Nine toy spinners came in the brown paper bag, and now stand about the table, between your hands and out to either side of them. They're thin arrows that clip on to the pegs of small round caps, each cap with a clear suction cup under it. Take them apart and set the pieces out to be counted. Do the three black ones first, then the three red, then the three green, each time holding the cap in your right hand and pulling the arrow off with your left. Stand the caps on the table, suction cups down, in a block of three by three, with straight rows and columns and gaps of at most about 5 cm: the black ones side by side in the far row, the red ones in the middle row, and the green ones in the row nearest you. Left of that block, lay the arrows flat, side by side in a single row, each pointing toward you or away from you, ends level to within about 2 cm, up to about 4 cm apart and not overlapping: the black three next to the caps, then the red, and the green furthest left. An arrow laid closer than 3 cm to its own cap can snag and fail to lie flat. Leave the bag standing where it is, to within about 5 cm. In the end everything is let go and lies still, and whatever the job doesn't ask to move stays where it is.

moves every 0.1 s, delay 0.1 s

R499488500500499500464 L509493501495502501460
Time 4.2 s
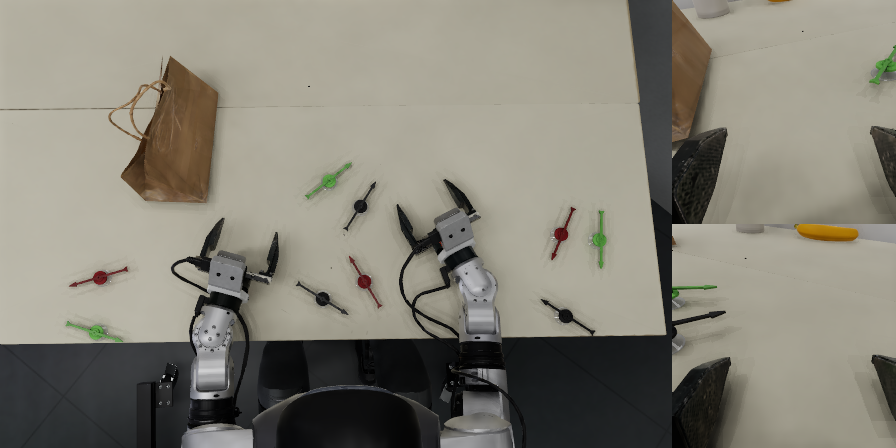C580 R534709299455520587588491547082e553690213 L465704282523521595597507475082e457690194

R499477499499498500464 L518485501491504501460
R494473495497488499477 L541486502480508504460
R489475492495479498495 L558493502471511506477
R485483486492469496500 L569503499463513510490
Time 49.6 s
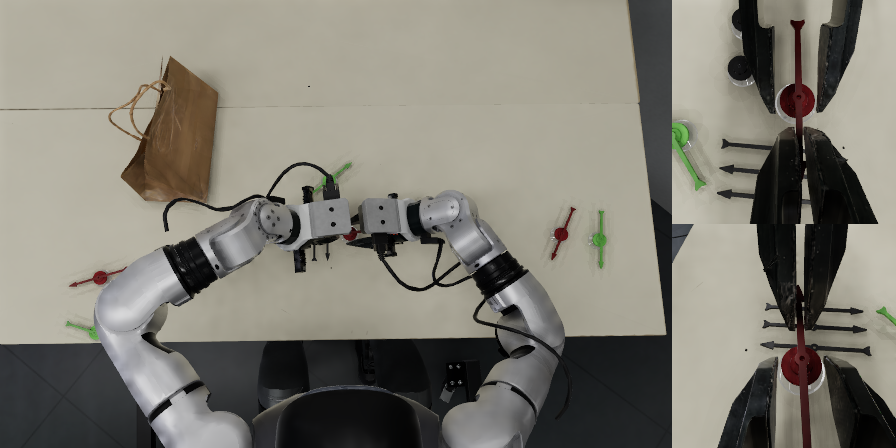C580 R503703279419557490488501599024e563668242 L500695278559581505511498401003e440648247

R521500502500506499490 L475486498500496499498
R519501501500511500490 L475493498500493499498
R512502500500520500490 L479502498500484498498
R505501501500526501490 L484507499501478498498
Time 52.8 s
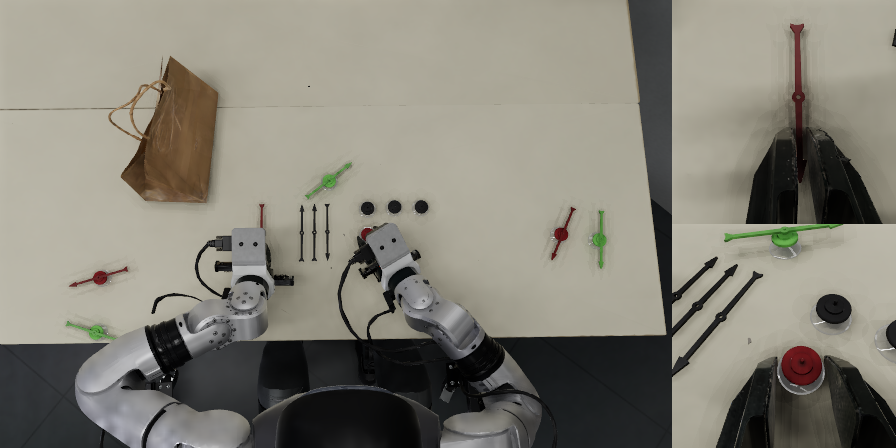C580 R512713282457559569585500553035e561685219 L468712276499577564600500501013e430666226

hold
hold
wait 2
R502487498 L501489497501501499500
R504474495 L501477494503501499500
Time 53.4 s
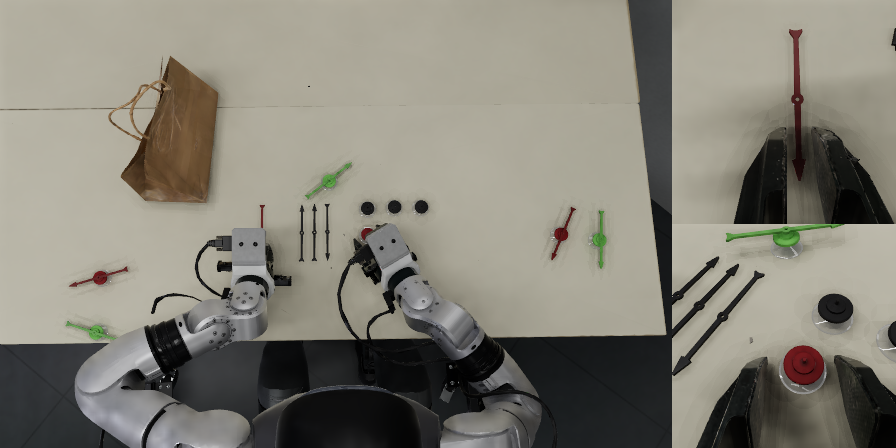C580 R512712282457559569585500553037e561685218 L468712276499576565600500501012e429665226

R522470494500507501500 L505473495503511499500
R539474495501513501500 L510476497503520499500
R562484497500521500500 L514482500500532500500
R573489500501525500500 L519486500497539500500
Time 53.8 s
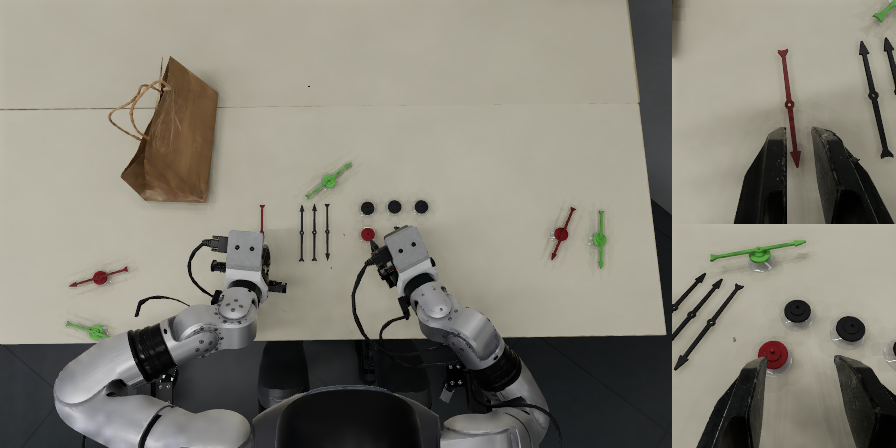C580 R523704280467559573591500542037e564683214 L470703275513574566598500481012e426658226

R580493502501528500500 L519489501495542501500
R581493503502529501500 L517492500494543503500
R583494503502530501500 L514492501496543504500
R585496502502531500500 L511492502496542505500
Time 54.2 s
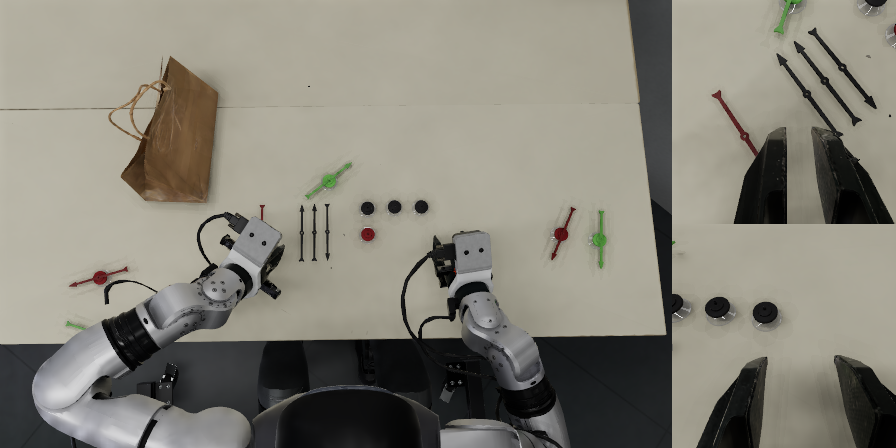C580 R551703280493559580600499509037e569680205 L479699275544577547575497433012e426651228

R585496501501530500500 L510493502497542505500
R585498499501530500500 L509494503498541505500
R576501498500527500500 L506495503499536505500
R566503497500523500500 L506495504500531504500
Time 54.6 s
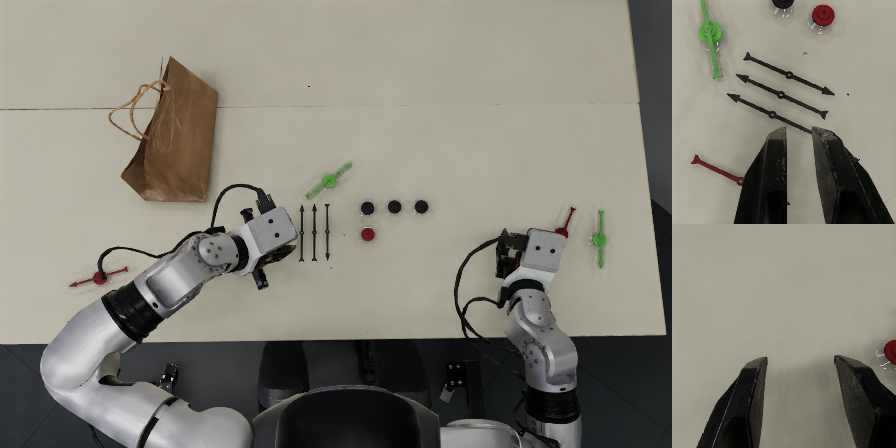C580 R578703281520559578597500475037e570679202 L484696275559579518533497406012e429649234

R549505498500517500500 L504497503500522503500e509504512
R537507498500512500500 L502498504500515501500e507505509
R521506498500507499500 L500496505501507500500
R512502498500504499500 L500494506502502499500
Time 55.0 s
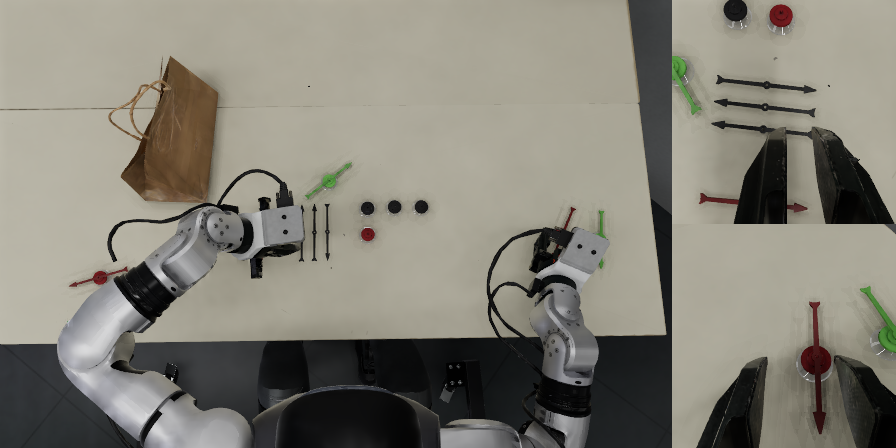C580 R591706280532559574592500461037e570678203 L485696275559580503511495401012e432650238

R506499499 L500494505
R504499499 L501494505
R504500499 L500495505
R504499500 L500495505
R504499500 L500495504
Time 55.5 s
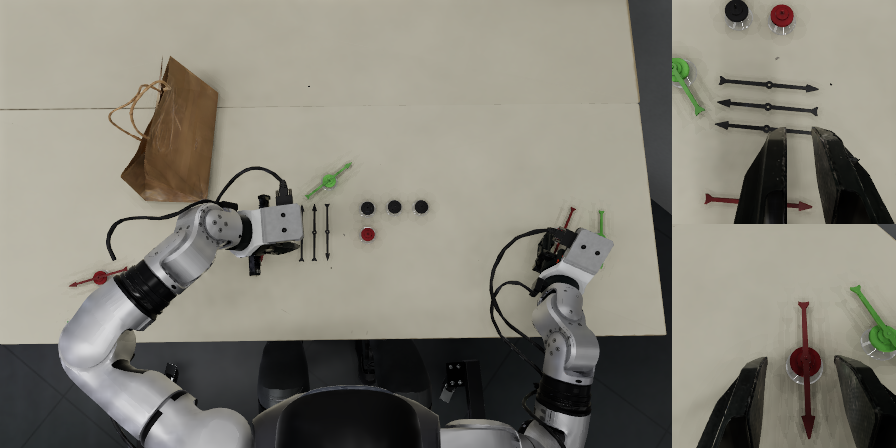C580 R591706280533559574591500460037e570679204 L485696276560580503511496401012e432650239

R502499500 L500497502
L500498501
hold
hold
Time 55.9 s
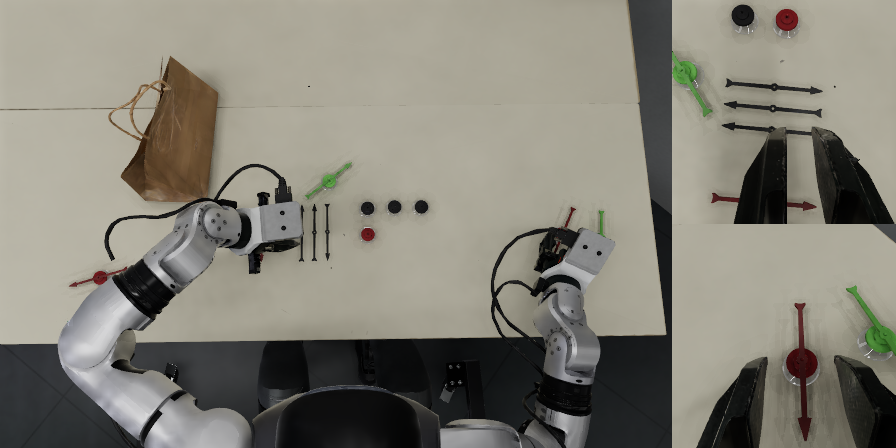C580 R592706280533559574591500459037e570679204 L485695276560580504511497401012e432650239

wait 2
R502508503 L500500500500500500522
R504517507 L500500500500500500522
R504521508 L500500500500500500512
R503521506499501501500
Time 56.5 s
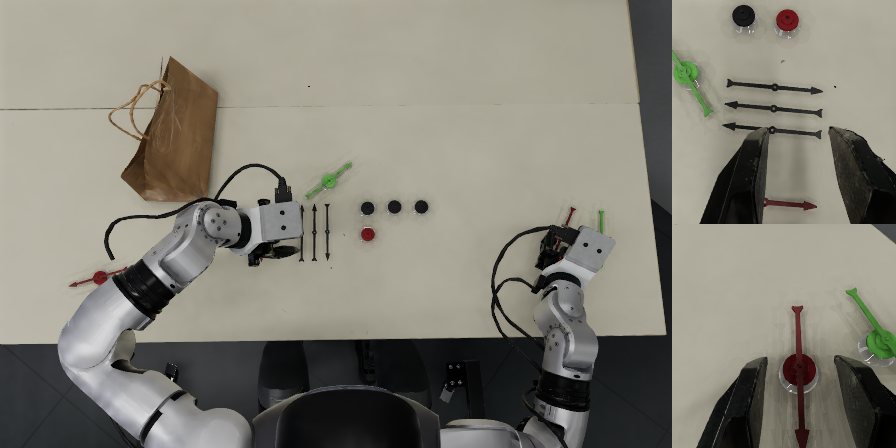C580 R593709282534558574591500459037e570679205 L485695276560580504511497401033e432650239

R501513503
R499507501
R498503500
R497503500
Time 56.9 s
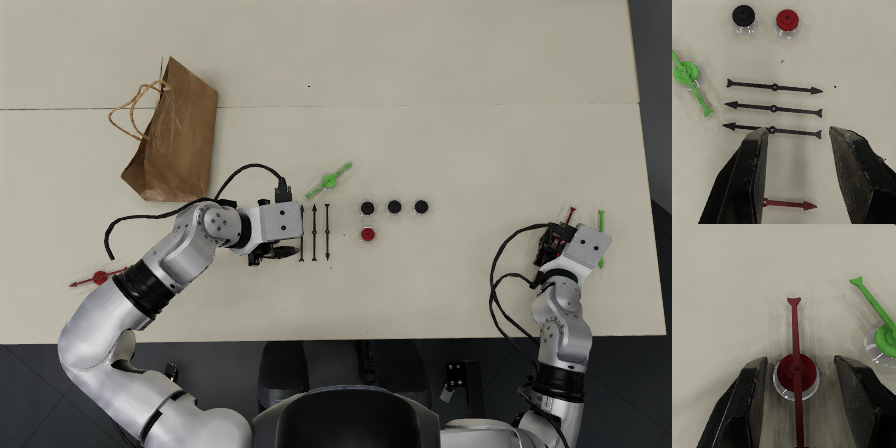C580 R594712283535559573591499457037e569680206 L485695276560580504511497401033e432650239

R497503500
R497503500
R498502500
hold
hold
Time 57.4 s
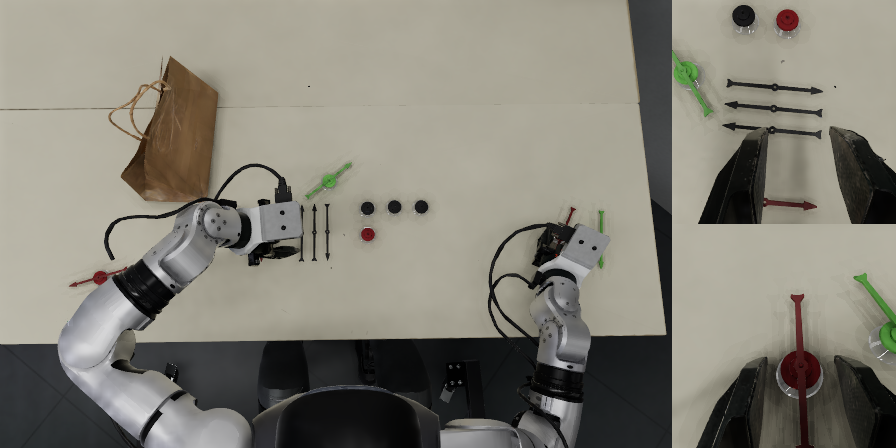C580 R594712283534559573591500458037e569680206 L485695276560580504511497401033e432650239

hold
R499500500500500500463
R500500500500500500463
R500500500500500500476
R500500500500500500478
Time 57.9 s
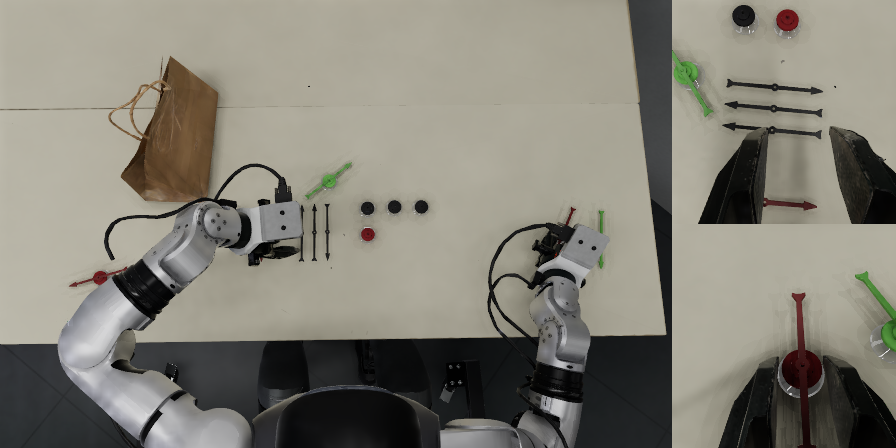C580 R593713283534559573591500458023e569680206 L485695276560580504511497401033e432650239

R500500500500500500478
R500500500500500500478
R500487500
R499475500
R487469501501491500490
R476472501501483500490
R459481501501471500490
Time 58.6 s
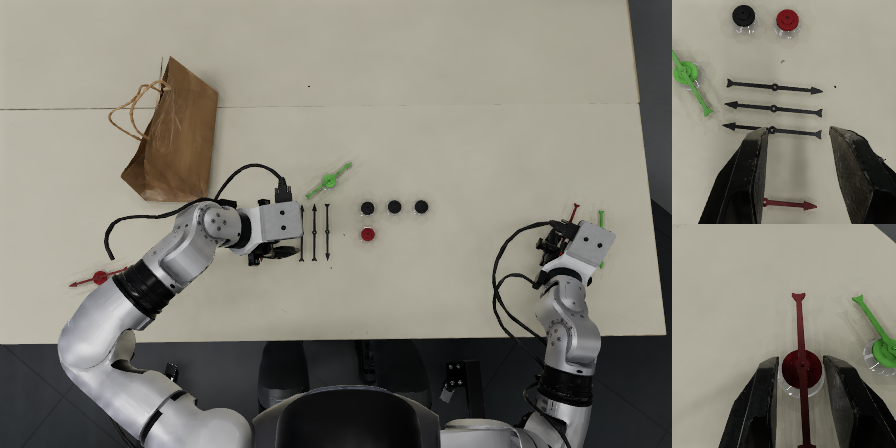C580 R590705283528559576594499466023e572677205 L485695276560580504511497401033e432650239

R446488501500463501490
R439494501500459501490
R437496500501457500490
R438498499501457500490
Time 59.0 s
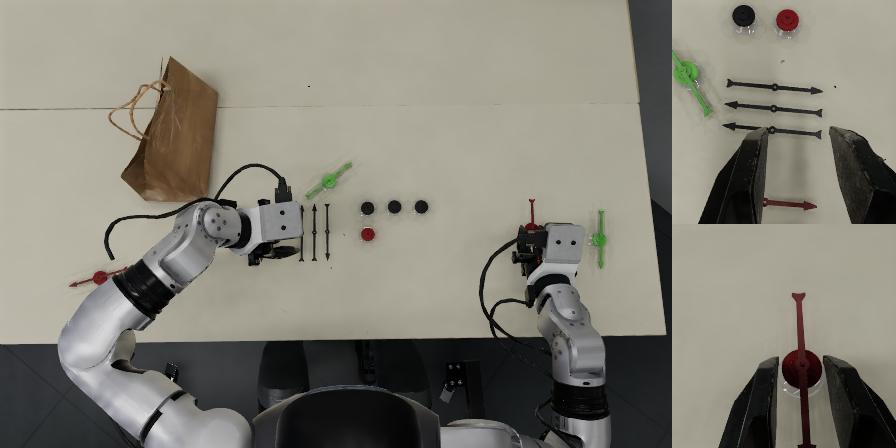C580 R571701283490559580599501512023e576671204 L485695276560580504511497401033e432650239

R439498498501457500490
R439499497500457500490
R440499497500458500490
R442502496499458500490
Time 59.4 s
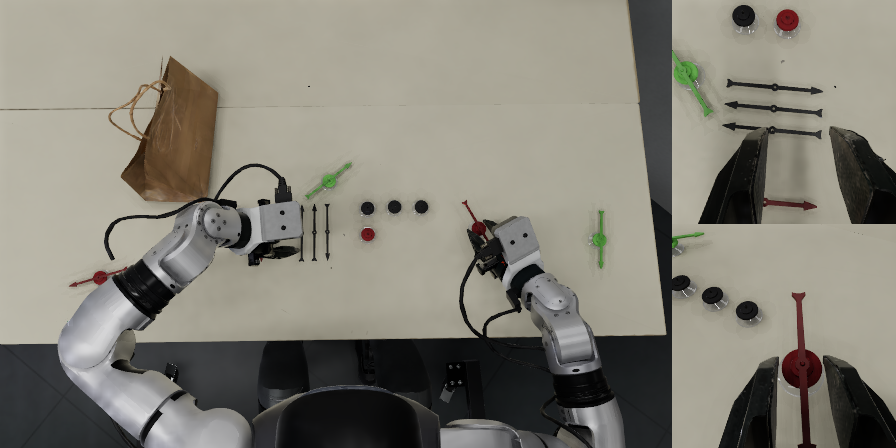C580 R548699283451557565580500560023e578667210 L485695276560580504511497401033e432650239

R443504494498458500490
R444505493498458499490
R444506492497459499490
R445507492497459499490 L511502501
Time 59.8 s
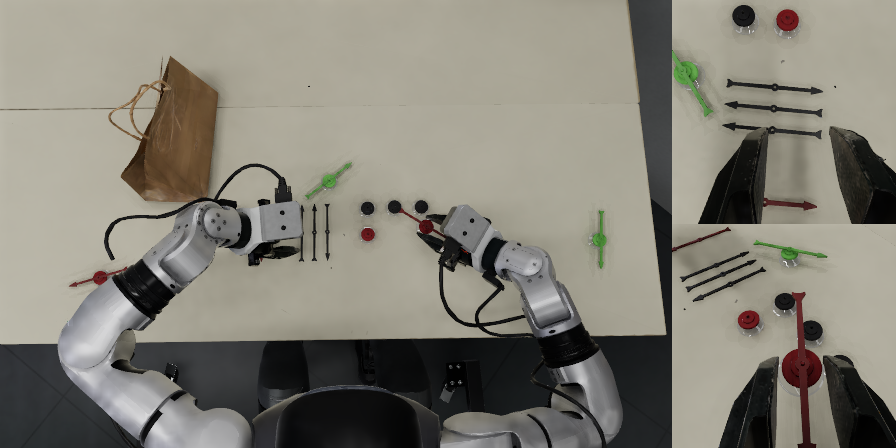C580 R527698282424556533539499592023e576667224 L485695276560580504511497401033e433651240

R447508492497460498490 L523503502
R453509493498465498490 L535507503
R458509494498471498490 L540511503
R471512495498483498490 L531514502
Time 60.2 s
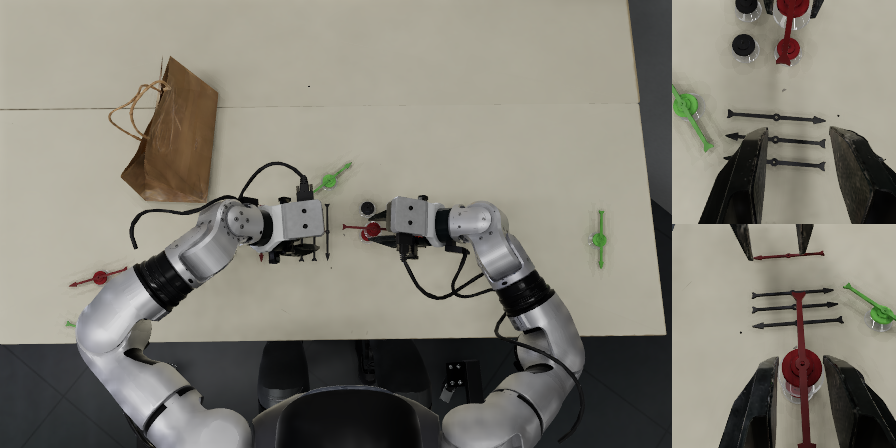C580 R508699279418557496495500600023e567669238 L497696278561579504510498400033e437653244

R479513497499492499490 L520515501
R490508499 L507510501
R494501502 L503506500
R498497504 L499504499
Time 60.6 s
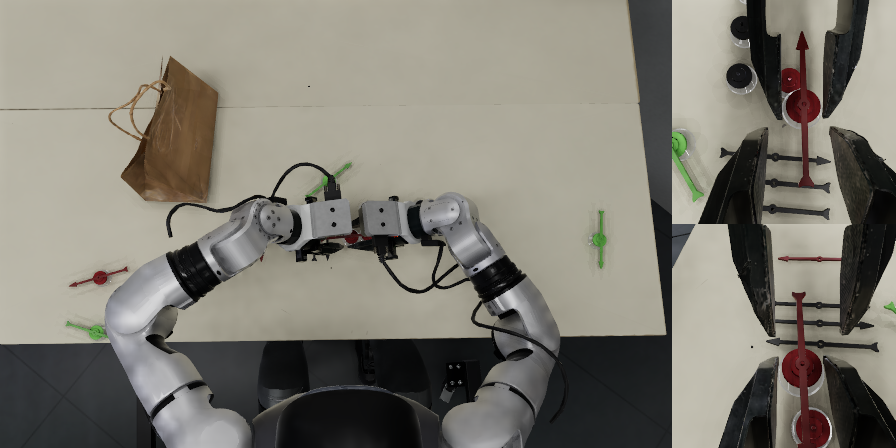C580 R503703278419558489488502599023e562671242 L501699279560580505511497401033e442655247

R498496503 L500503498
R498496503 L500503498
R498496503 L500503498
R498496503 L501503498
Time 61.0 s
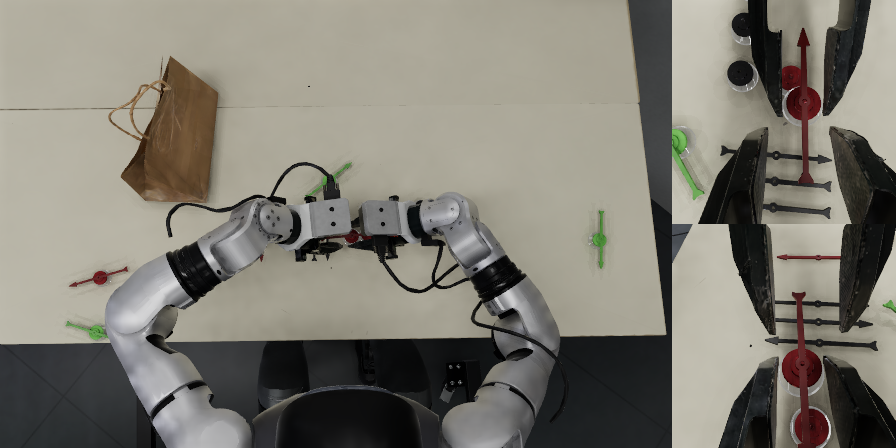C580 R503703278419558489488502599023e562671242 L501699279560580505511497401033e442655247

R498497502 L501502498
hold
hold
hold
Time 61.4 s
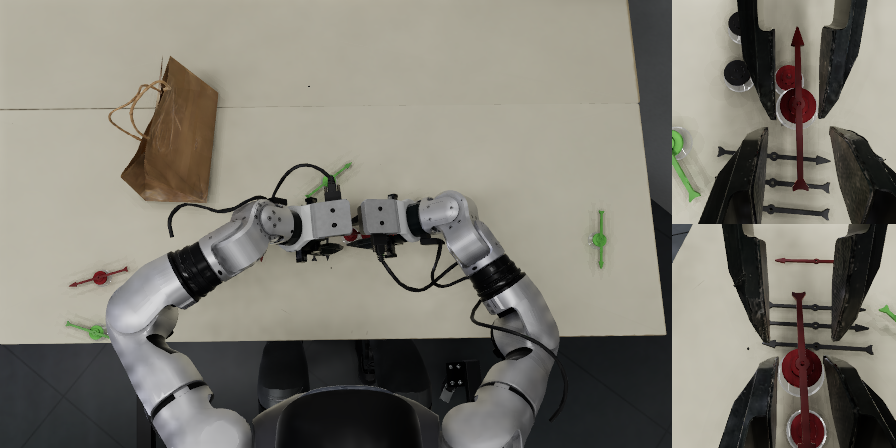C580 R502703278419558489488501599023e562670242 L502700278560580504511497401033e442656247

L500500500500500501467
L500500500500500500467
L500500500500500500480
hold
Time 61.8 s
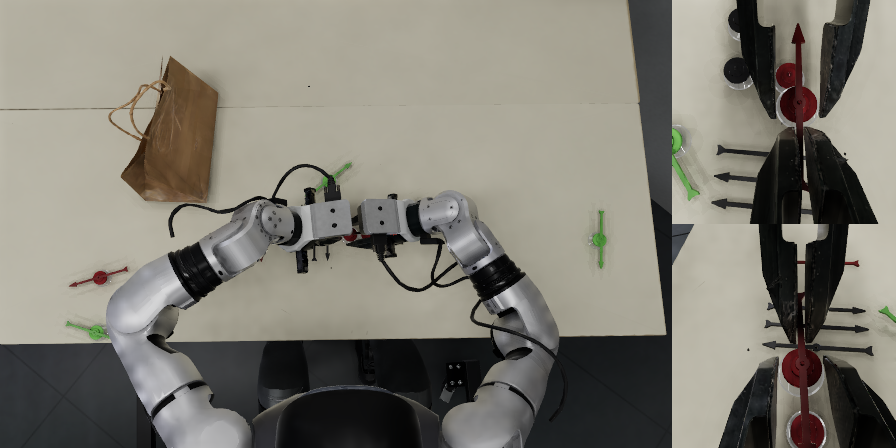C580 R502702278419557489488501599023e561670242 L501700278559580505512497401003e442655247

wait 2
L500489500
L500480500
R509500501 L491475500
R518500501 L483476499
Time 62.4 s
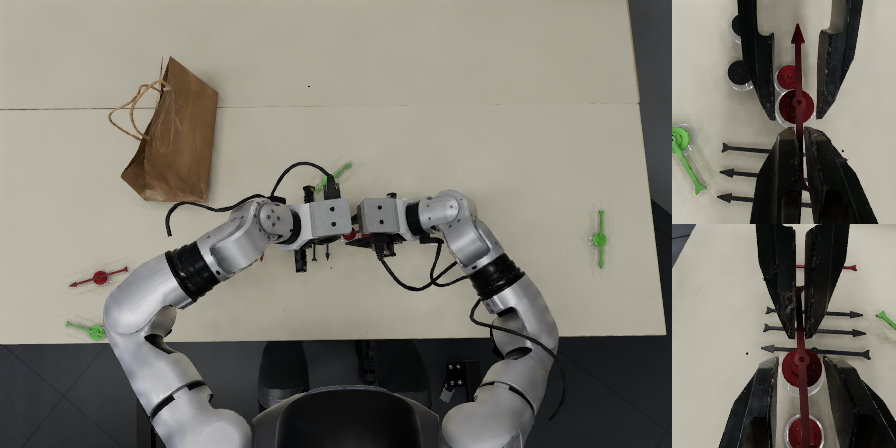C580 R503702279419557490489501599023e562670242 L501695278559580504511498401003e440653247

R523500501500505499490 L475487499500495500498
R523500500499510500490 L476494498500492499498
R518501499500519501490 L482502498500484498498
R513500500501525501490 L486507499500477499498
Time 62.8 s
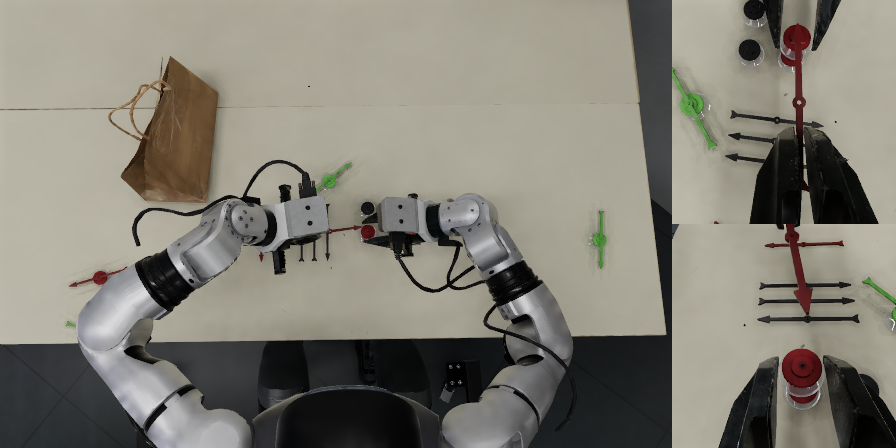C580 R511703280419558500501501600023e567670237 L492693278559580510520497402003e435652242

R512499500501531501490 L487508499500469498498
R512497501501533501490 L484507500501463499498
R513497501500534501490 L481507500501459499498
R513497501501534500490 L481507500502457499498e498531482
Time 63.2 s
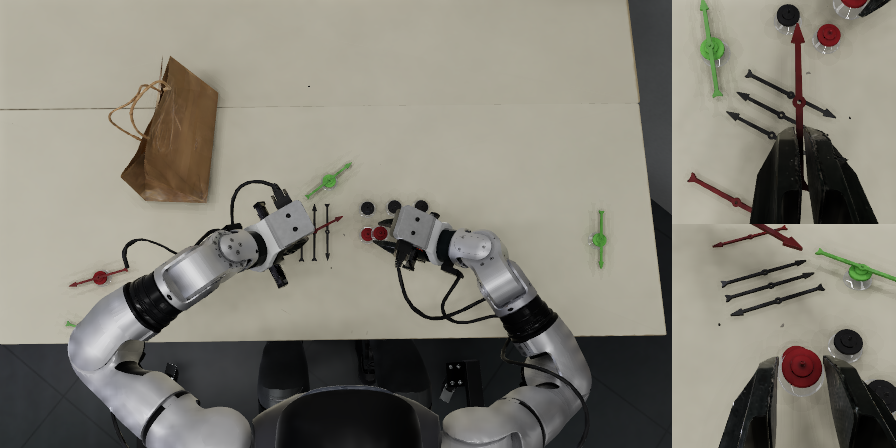C580 R516704280425558531540502592023e571673227 L486697277550580534558498419003e432658236

R513498501501533500490 L481508499502457498498e500532481
R512499499500531500490 L481507499502456498498
R512499499500527500490 L480506501503458499498
R511500498500524499490 L482508499502460499498
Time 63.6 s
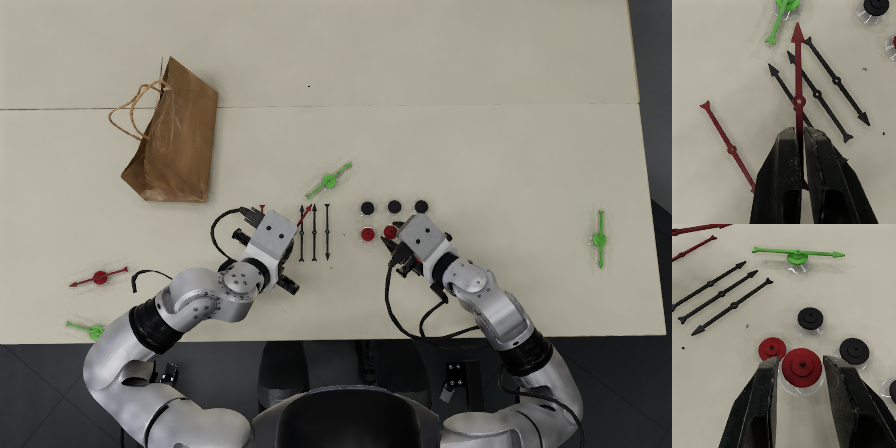C580 R520703282442558558572501570023e570678219 L480701277527578557591499458003e432668230

R509506499500519499490 L483509498501465499498
R507512498499515499490 L485511497500470500498
R504520499499509499490 L489518498500479501498
R500524500500504499490e490508490 L492526500501486502498
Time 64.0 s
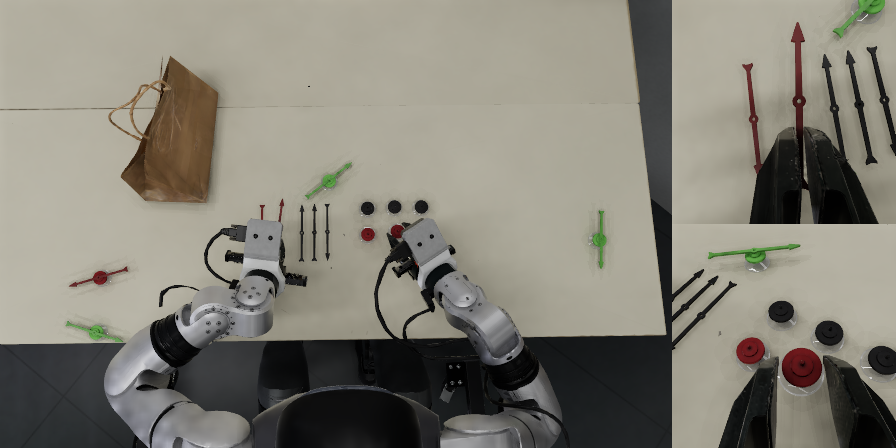C580 R523706282455558568584501554023e566682215 L476704277505577564600497494003e435675226

R498523499 L494526500500493502498
R497519498 L497522500500497502498
R498512496 L499514499
R497508495 L501509497
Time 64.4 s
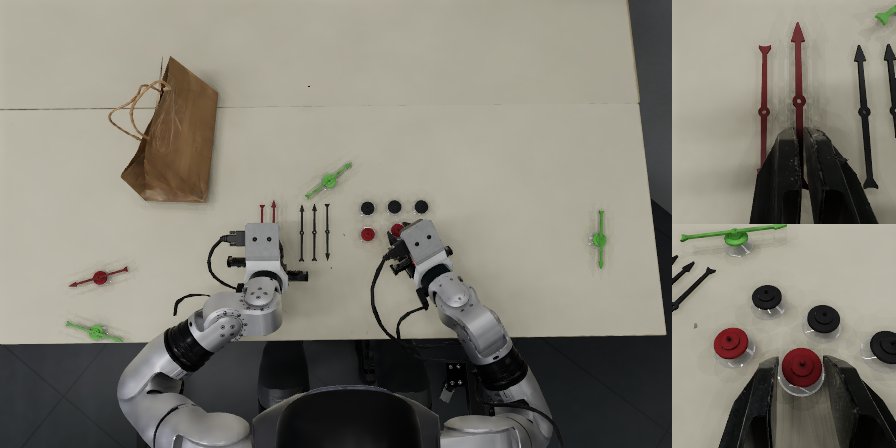C580 R524711284458557570586499552023e564684213 L474711278499576565600499502003e438678224

R496505495 L501505496
R496505495 L501504496
R496504494 L501504496
R497503495 L501504496
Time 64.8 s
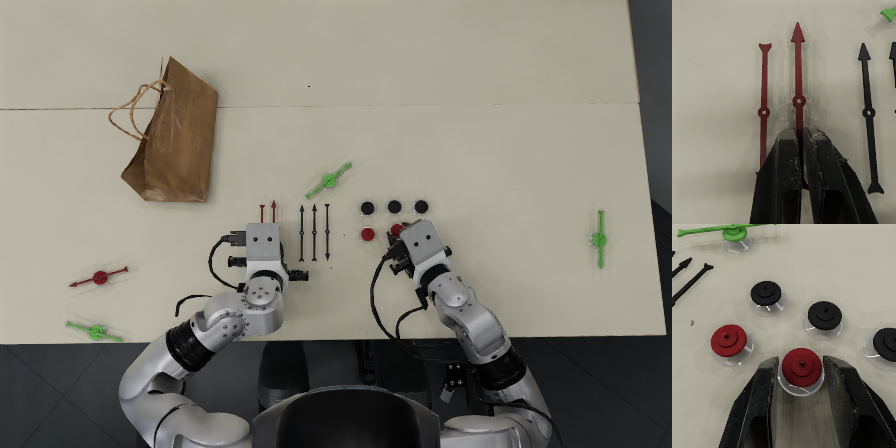C580 R524712283458558570585500552023e564684213 L474711278499576565600499502003e438679224

R497502496 L501503496
R497501498 L501501498
R498500498
hold
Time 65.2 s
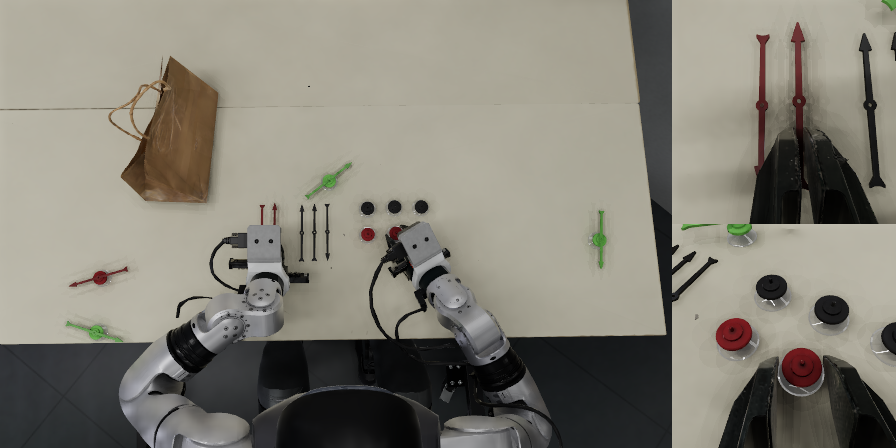C580 R523713283457558569585500553023e564684213 L474712277499577564600500501003e438679223

hold
hold
hold
R501500500499500500515 L500500500500500500514
R501501500499500500515 L500500500500500500510
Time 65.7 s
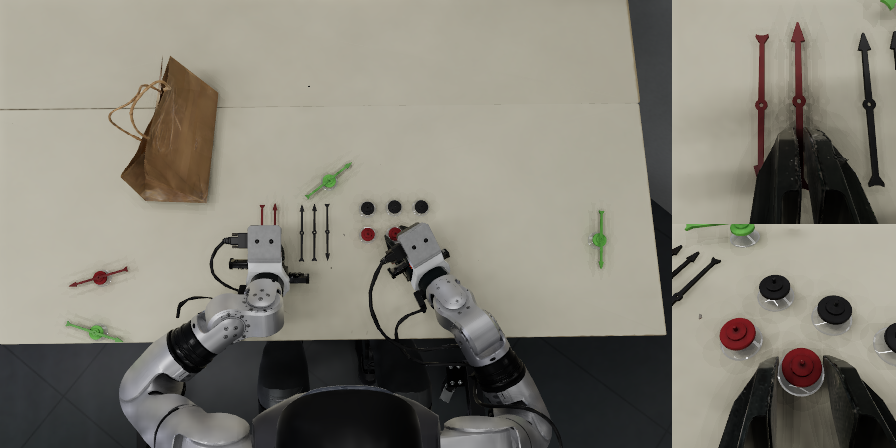C580 R523713282457558569585500553024e564684213 L474712277499577564600500501005e438679223

R501500501500500500513 L500500500500500500506
hold
R501499502
hold
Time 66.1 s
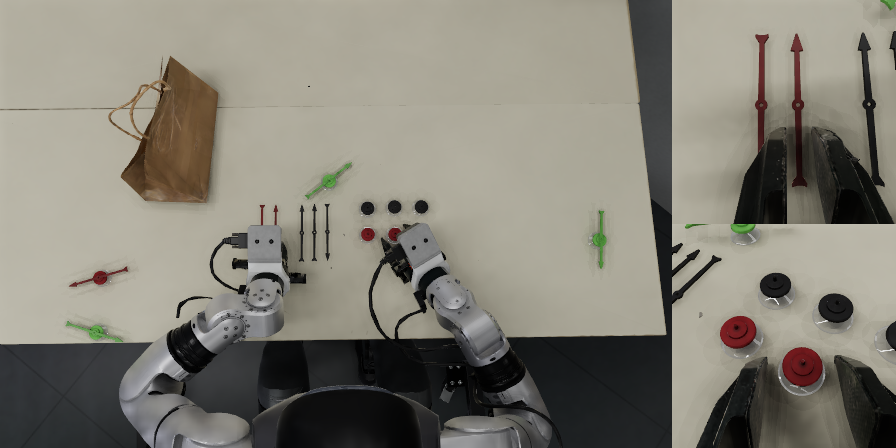C580 R523713282457558569585500553037e564684213 L474712277499577564600500501012e438679223

hold
R502489498 L499487497504500500500
R503479495 L499474494508501500500
R500475494500491500500 L481470491515504499500
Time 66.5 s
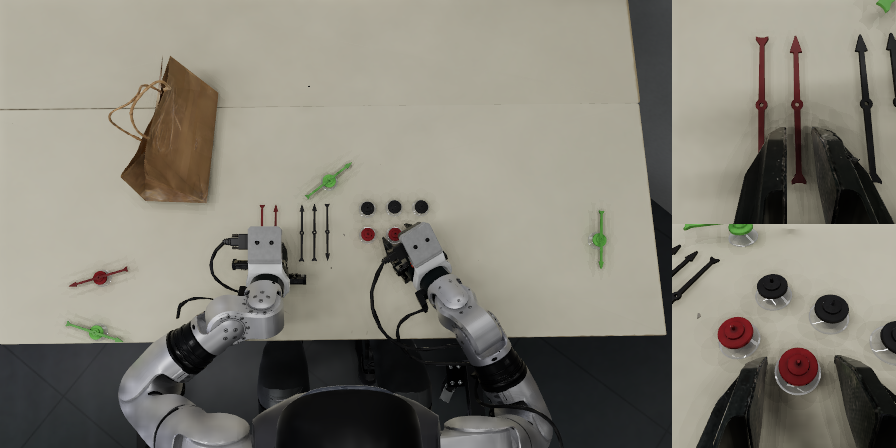C580 R523710282457558569585500553037e565683213 L474709276499574567600501500012e435676219

R498480495500482500500 L465473489521508498500
R495487497499471500500 L443478489517512499500
R492492498499464501500 L438476493512517498500
R492496499499461501500 L432476498508519498500
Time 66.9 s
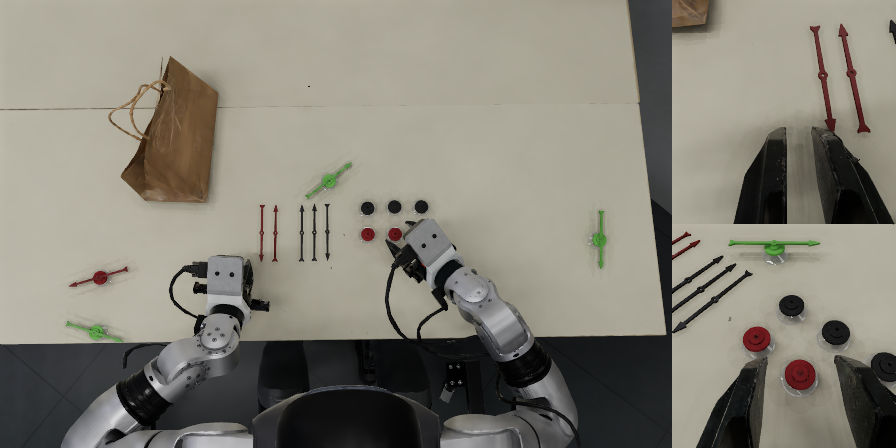C580 R522703281438558553565500576037e571677219 L455706266508569572599500489012e426661204

R493498499499459501500 L431476502508519497500
R494499498499459500500 L428474506508519499500
R497501498499460499500 L422475504505519502500
R499502497499466498500 L419483495496519506500
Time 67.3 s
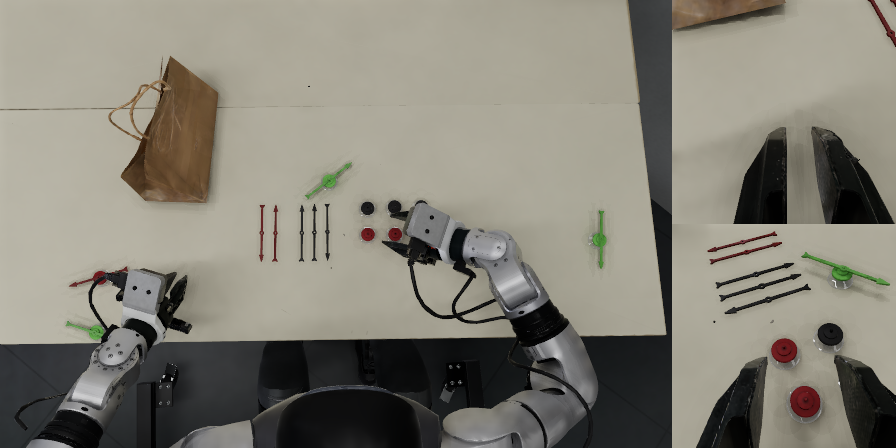C580 R518701281419556517520500598037e572670230 L432702263528566570594495467012e423643197

R500503497499471499500 L417491486487518509500
R502503497499479499500 L425497484486515510500
R502502499499485499500 L431504479485510510500
R503502501499493499500 L447515474487505507500
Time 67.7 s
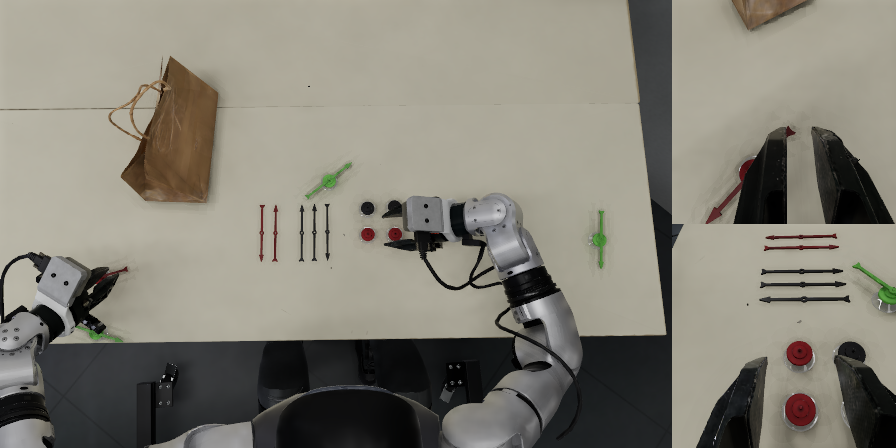C580 R517701280418557492491501600037e568669238 L410697264536573558585500447012e422646204

R501500502 L459523471487503505500
R501500502 L475518476490501504500
R500498502 L484510483493499504500
R500498502 L490503487495499503500
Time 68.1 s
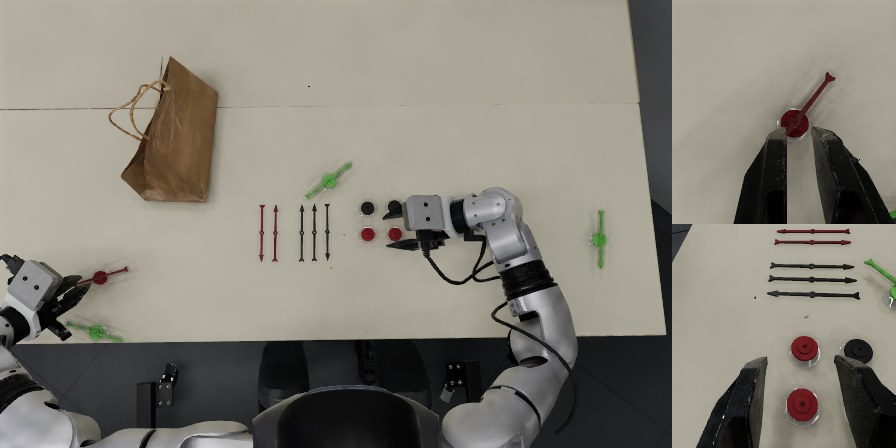C580 R518702280419557489488502599037e566669239 L402703258537579549582497444012e422654211

R500497503 L492498495
R500498502 L493497496
R500498502 L494498495
L496498498
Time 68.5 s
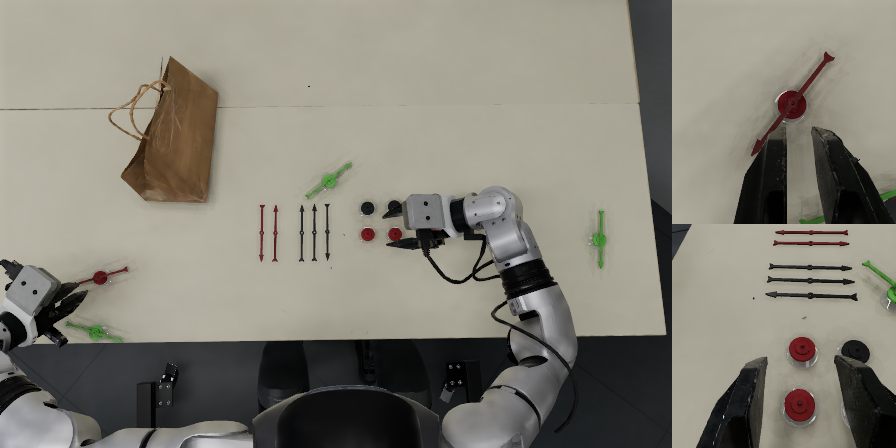C580 R518702280419557490488501599037e566668239 L401703256536580547582496443012e422654211

L497496502
L497497501
hold
hold
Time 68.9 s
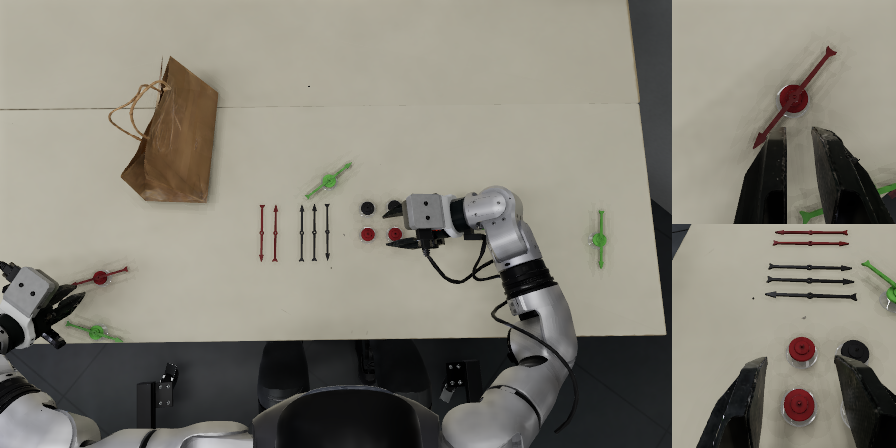C580 R518701280419557490488501599037e566668239 L400702256535580549583498444012e422654211

hold
hold
L500500500500500500540
L500500500500500500540
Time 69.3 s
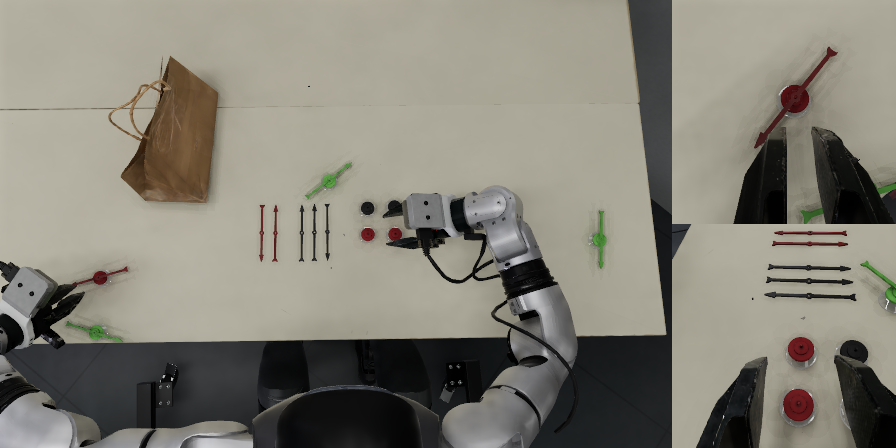C580 R518701280419557490488501599037e566668240 L400702256535580549583498444026e422654211

L500500500500500500540
L500500500500500500528
L500500500500500500516
L500500500500500500506
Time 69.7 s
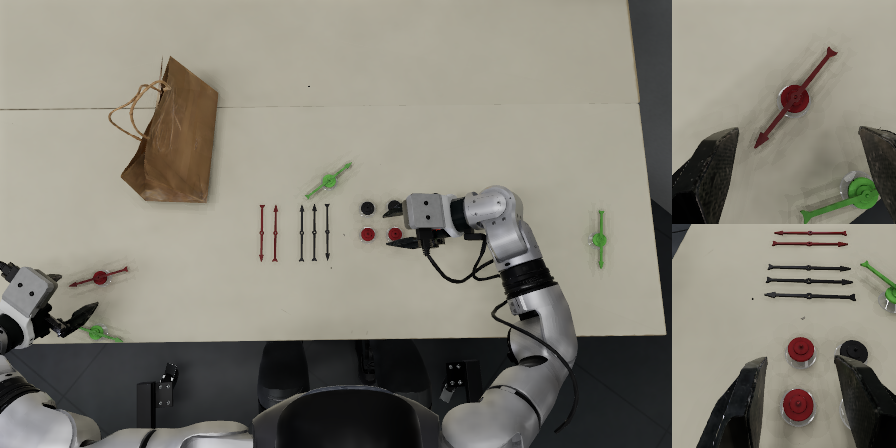C580 R518701280419557490488501599037e566668240 L400702256535580549583498444072e422654211

hold
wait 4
L502510502
L503521505
L504526503
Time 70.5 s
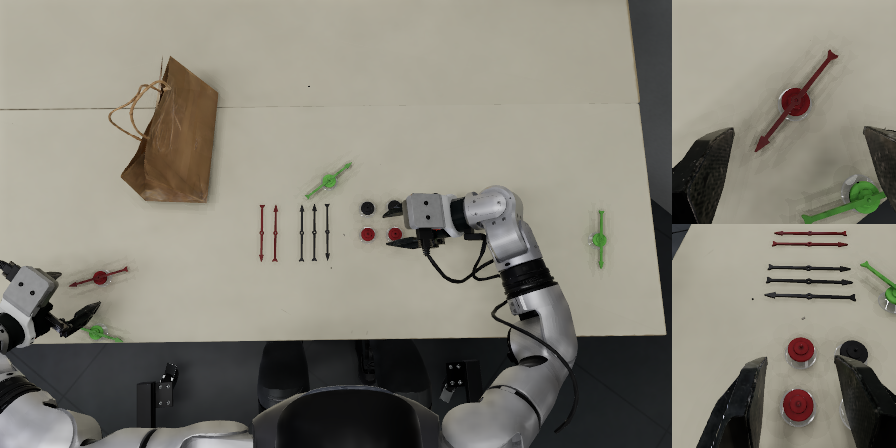C580 R518701280419557490488501599037e566668240 L401704258536579550583498444073e423655212

L502525499
L500516496497500501500
L500509497
L500505496
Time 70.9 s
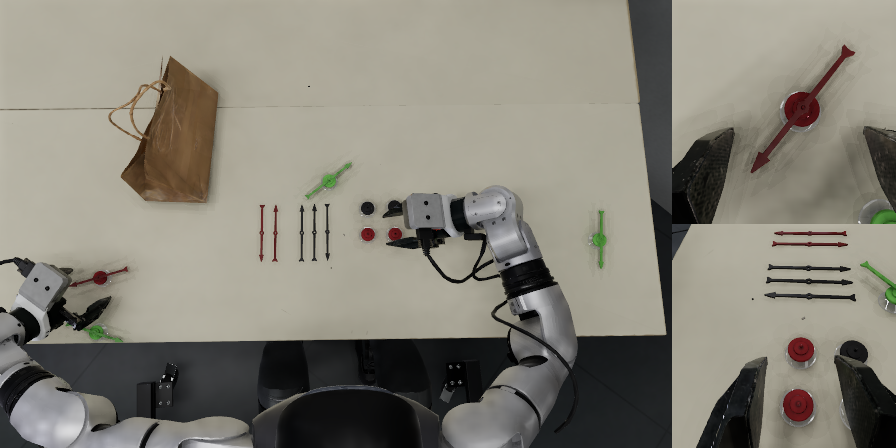C580 R518701280419557490488501599037e566668240 L401709259535579550583498445073e424659215

L502504498
L502504498
L502503498
L501502499
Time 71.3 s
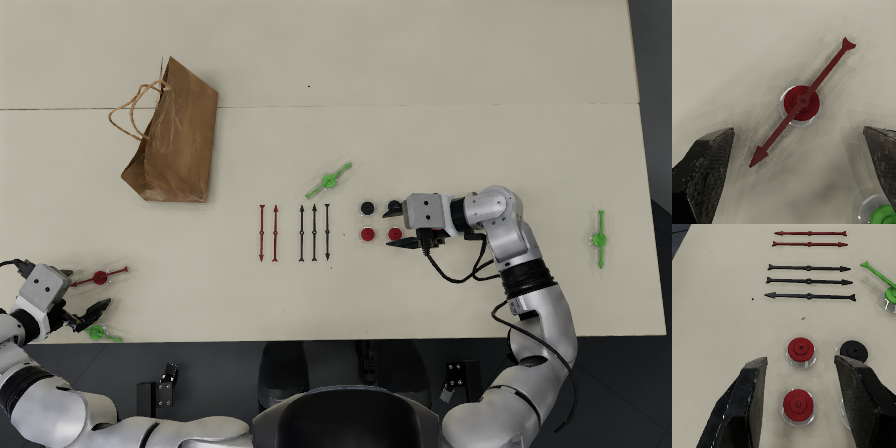C580 R518701280419557490488501599037e566668240 L401710258535580549583498445073e424660216

hold
hold
hold
hold
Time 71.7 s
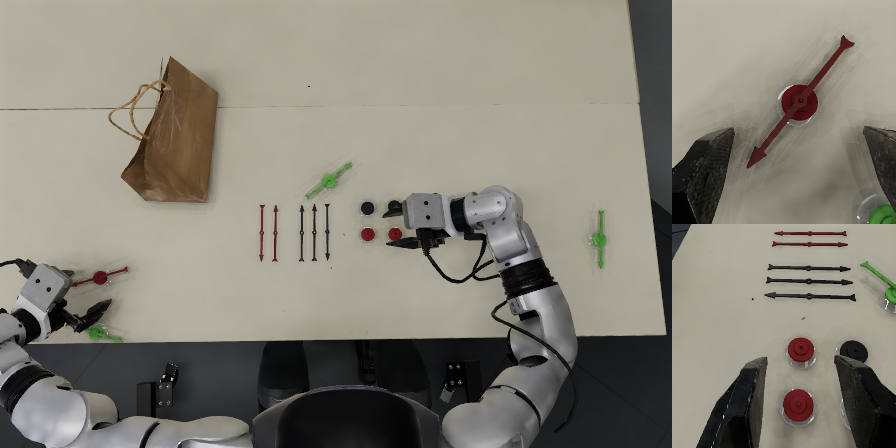C580 R518701280419557490488501599037e566668240 L401710258535580549583498444073e424660216

hold
L500500500500500500460
L500500500500500500460
L500500500500500500460
L500500500500500500460
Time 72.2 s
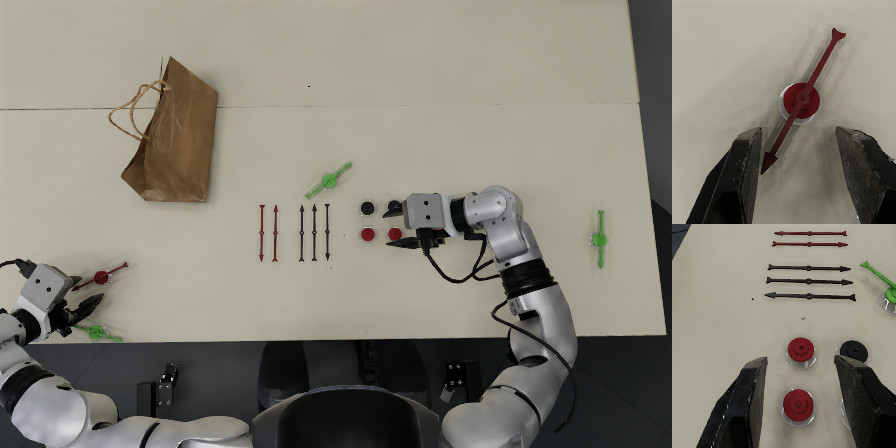C580 R518701280419557490488501599037e566668240 L401710258535580549583498444029e424660216

L500500500500500500472
L501500500500500500490
hold
hold
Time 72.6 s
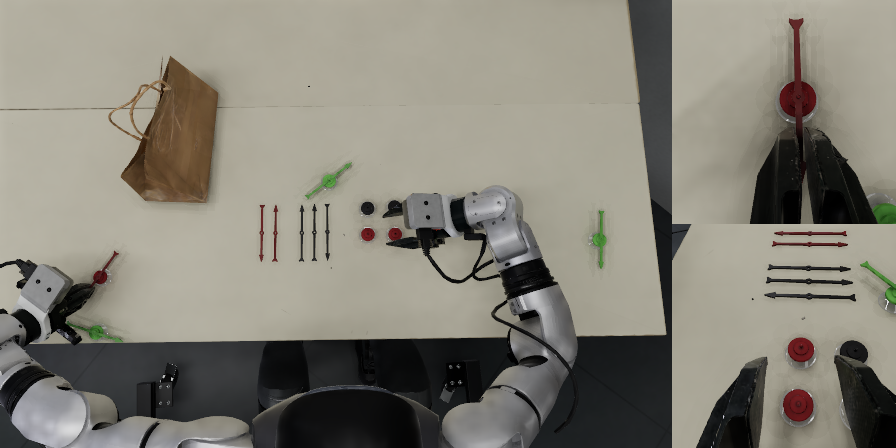C580 R518701280419557490488501599037e566668240 L401711258535580548583497444003e424660215

hold
L500486500
L500473501
L516467506501504500498
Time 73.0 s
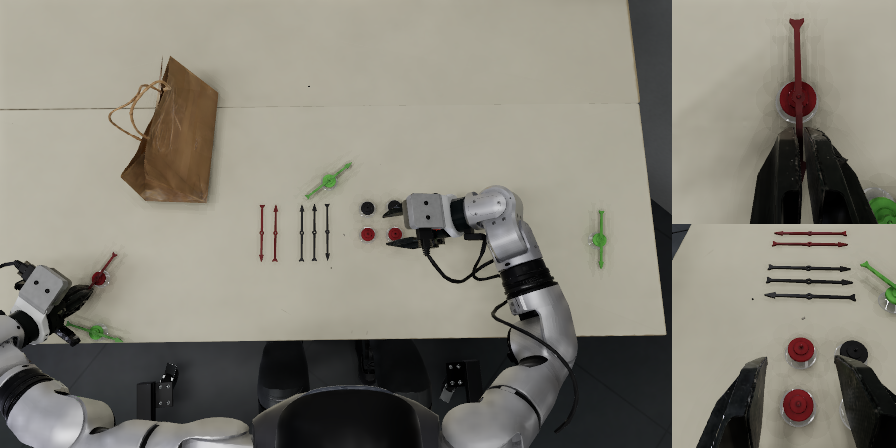C580 R518701280419557490488501599037e566668240 L400707256534582547583497445003e423655212

L533468514503508499498
L558477518503515498498
L575483525505518497498
Re504494501 L584488526505520497498
